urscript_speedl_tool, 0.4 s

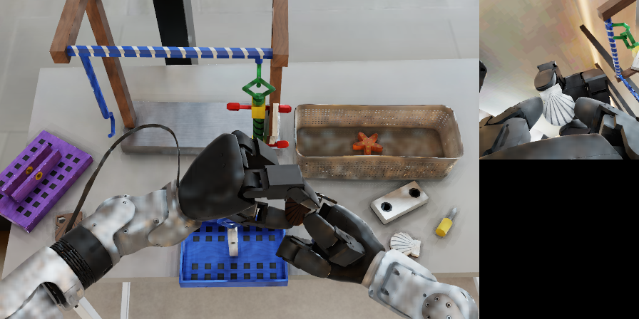R 53 521 277, -56 -83 0, -42 29 86, 31, tips -21 80 124, -19 118 116, -53 60 56. L 52 517 276, 88 48 -1, 48 -88 -2, 38, tips 3 59 128, 4 106 133, 42 40 58. Camera 702, -2 83 55, 100 2 0

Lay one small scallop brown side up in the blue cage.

speedl(in_tool([0.002, 0.002, 0.000, 0.01, -0.01, -0.01]), a=5) # right
rq_move(115) # right
set_thumb([-0.002, -0.009, 0.002]) # right
set_index([-0.002, 0.006, 0.001]) # right
set_middle([0.000, 0.000, 0.000]) # right
speedl(in_tool([0.000, -0.004, -0.001, 0.00, 0.00, 0.00]), a=5) # left
rq_move(255) # left
set_thumb([0.000, 0.000, 0.000]) # left
set_index([0.000, 0.000, 0.000]) # left
set_middle([0.000, 0.000, 0.000]) # left
